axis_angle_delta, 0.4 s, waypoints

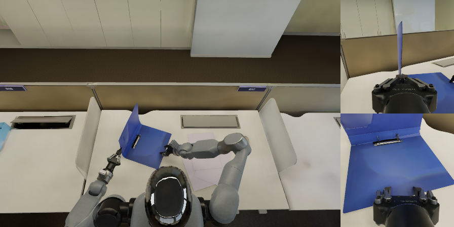R 499 25 116, 37 54 -76, 82 -57 0, 61. L 444 305 261, 94 -32 -13, -33 -94 -8, 3. Camera -123 13 1502, 57 -3 -82, -2 -100 3

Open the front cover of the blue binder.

right position: -0.2 -0.3 -0.4; rotation: -0.70 0.70 -0.15 0.7; gripper: 6.0
left position: 1.2 3.3 -0.3; rotation: -0.94 0.35 -0.02 16.2; gripper: 0.0
